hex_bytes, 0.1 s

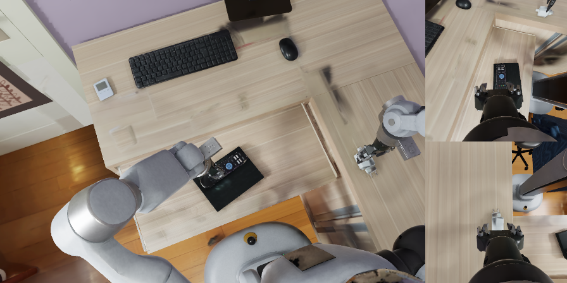R 526 1178 252, 6 98 -16, -94 0 -35, 68. L 17 1183 243, 29 94 20, 59 -1 -81, 74. Camera 1302, 1 97 26, 100 -1 0

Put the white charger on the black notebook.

7E87FE84A8008008005F67D876B7A47F67FA7FC2DD
